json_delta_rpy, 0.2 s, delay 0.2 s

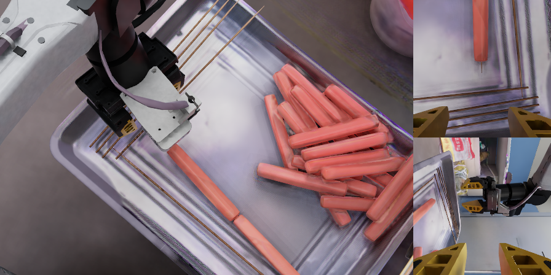R 163 -68 403, 35 94 0, 0 0 100, 26. L 305 161 347, -11 -26 -96, -93 38 0, 48. Camera 146 2 1001, 23 11 -97, 43 -90 0

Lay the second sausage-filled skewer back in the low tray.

{"left": {"position": {"x": 2.6, "y": 5.4, "z": 3.1}, "rotation": {"roll": -0.5, "pitch": 0.1, "yaw": -0.1}, "grip": 0.52}}
